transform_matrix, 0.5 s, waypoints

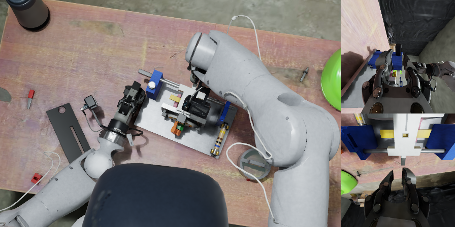R 474 -65 147, 2 -1 -100, 24 97 0, 22. L 426 121 109, 97 -24 -7, 7 -2 100, 25. Camera 181 -15 1303, 15 2 -99, 15 -99 0
right matrix: -0.970 0.241 0.023 0.474 0.241 0.970 -0.008 -0.065 -0.024 -0.003 -1.000 0.147; gripper: 0.022
left matrix: 0.241 0.072 0.968 0.426 0.970 -0.017 -0.241 0.121 0.000 0.997 -0.074 0.109; gripper: 0.025

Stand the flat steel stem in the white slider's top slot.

right matrix: -0.924 0.284 0.257 0.507 0.273 0.959 -0.077 -0.252 -0.268 -0.001 -0.963 0.096
left matrix: 0.240 0.070 0.968 0.426 0.971 -0.018 -0.239 0.121 0.000 0.997 -0.073 0.109; gripper: 0.024
